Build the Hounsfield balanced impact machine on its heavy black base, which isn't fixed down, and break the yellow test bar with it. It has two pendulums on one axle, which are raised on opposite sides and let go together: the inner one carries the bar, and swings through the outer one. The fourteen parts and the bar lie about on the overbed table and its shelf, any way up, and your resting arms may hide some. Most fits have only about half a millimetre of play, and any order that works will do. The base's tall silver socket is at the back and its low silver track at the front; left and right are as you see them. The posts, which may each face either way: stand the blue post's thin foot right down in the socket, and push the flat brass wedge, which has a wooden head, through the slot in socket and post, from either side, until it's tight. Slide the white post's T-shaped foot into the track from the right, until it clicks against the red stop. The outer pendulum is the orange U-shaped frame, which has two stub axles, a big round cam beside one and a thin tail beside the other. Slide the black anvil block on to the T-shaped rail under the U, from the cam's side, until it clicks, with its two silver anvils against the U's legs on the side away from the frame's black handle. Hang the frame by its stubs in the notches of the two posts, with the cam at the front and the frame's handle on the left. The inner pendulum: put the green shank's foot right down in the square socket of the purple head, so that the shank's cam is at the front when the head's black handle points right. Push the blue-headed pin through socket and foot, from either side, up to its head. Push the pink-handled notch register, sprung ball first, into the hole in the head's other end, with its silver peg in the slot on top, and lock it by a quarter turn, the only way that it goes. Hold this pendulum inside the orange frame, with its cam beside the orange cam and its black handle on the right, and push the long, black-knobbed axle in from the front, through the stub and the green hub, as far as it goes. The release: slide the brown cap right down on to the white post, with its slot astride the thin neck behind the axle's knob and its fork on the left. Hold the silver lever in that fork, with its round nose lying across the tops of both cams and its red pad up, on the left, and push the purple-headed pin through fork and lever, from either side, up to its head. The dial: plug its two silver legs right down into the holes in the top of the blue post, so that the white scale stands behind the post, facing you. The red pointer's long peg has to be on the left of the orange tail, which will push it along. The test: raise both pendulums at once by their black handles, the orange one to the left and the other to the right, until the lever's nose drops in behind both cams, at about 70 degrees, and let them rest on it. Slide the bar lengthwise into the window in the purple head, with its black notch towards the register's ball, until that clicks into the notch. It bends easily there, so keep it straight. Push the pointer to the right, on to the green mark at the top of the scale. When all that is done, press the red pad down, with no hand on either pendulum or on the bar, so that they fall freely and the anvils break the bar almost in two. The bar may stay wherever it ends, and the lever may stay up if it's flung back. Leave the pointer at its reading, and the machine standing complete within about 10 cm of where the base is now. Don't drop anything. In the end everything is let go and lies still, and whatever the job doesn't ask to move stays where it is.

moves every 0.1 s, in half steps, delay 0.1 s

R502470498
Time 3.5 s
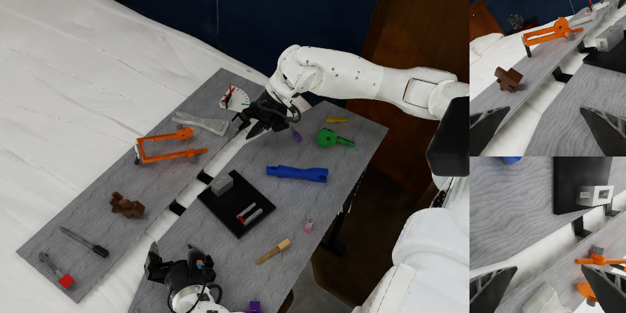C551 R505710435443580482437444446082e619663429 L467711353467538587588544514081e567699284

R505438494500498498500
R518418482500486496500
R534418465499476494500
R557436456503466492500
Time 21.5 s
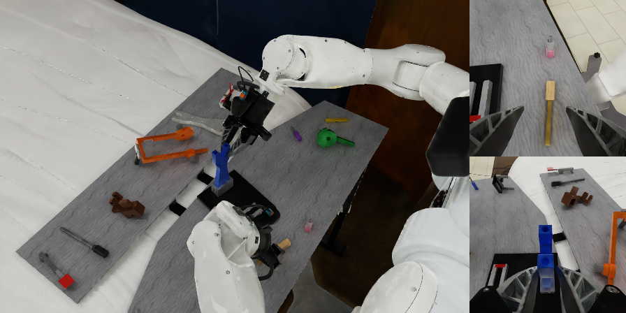C551 R498690404447571453434500575024e609652434 L525712354545583533558501419050e517677258

hold
hold
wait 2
L486490480503496508500
L472478463507490515500
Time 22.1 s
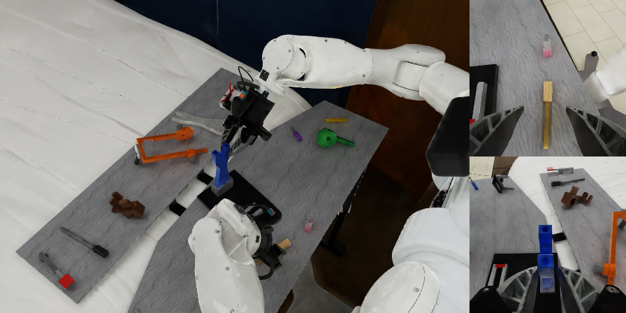C551 R498690404447571453434500575024e609652434 L525712354544584532558501418050e516675256

L463468448510488519500
L460466442510486521500e506412400
L465472448506488519500e503406412
L472478457505492515500
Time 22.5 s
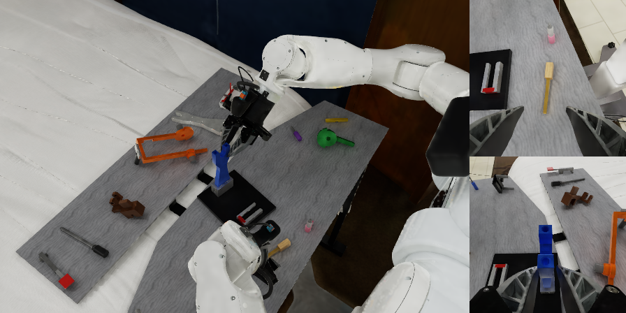C551 R498690403447571453434500575024e609652434 L517706343528586542564515425050e518664241

L488488479503496506500
L497498492
hold
hold
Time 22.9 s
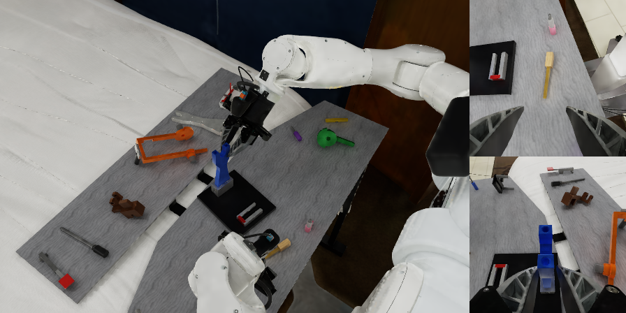C551 R498690403447571453434500575024e609650434 L515704340525586543565518426050e519657235

hold
Re503472510
Re504442519
R503498510e504426521
R501496510e500422518
R497492512e498416516
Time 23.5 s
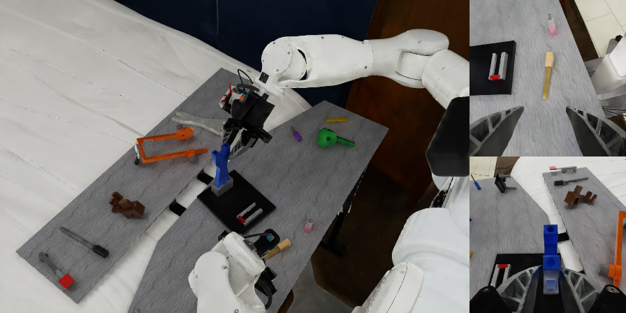C551 R499692402449571452432501574024e609642437 L515704340525587543565518426050e519657235

R494484516502504502500e497410512
R494484516500506504500
R494490516500506504500
R499498510e502464504
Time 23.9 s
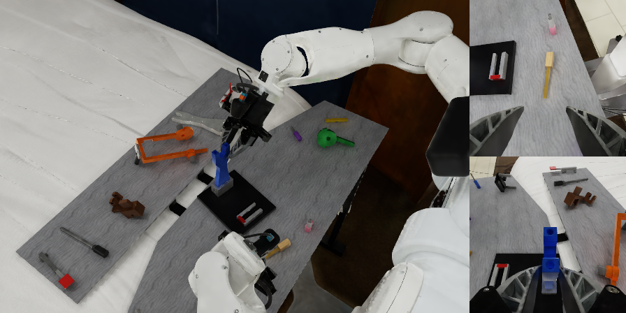C551 R498690402448571453433500574024e609634438 L515704340525587543565518426050e519657235

R499500506e498468502
R501504508
R502504504
R502504502
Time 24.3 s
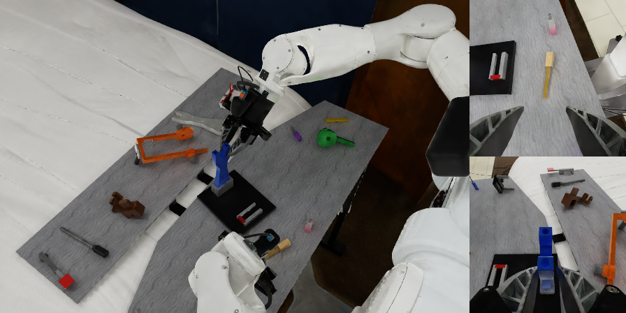C551 R498690403447571453433500575024e609631438 L515704340525587543565518426050e519657235

hold
hold
R542504498503504494500
R587508497507506491500
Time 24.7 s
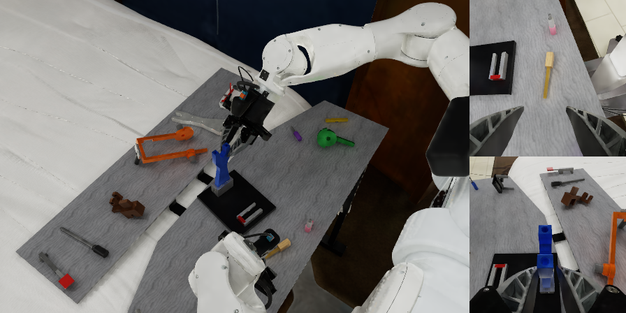C551 R501691403447572455434500576024e612630438 L515704340525587543565518426050e519657235

R609520475509508487508
R609530455511508487508
R604538428509506487516
R599546418508508485512
